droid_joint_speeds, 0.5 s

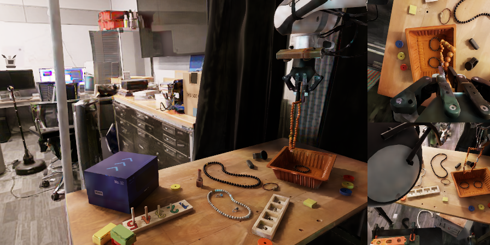R joints -15 15 -32 -86 7 100 39, 467 -431 318, -1 0 -100, 100 6 -1, 9. Camera 128 478 466, 70 -67 -25, -69 -72 -3

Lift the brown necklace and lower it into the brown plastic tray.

[-0.01, 0.10, 0.01, -0.24, 0.06, 0.32, -0.04, 1.00]
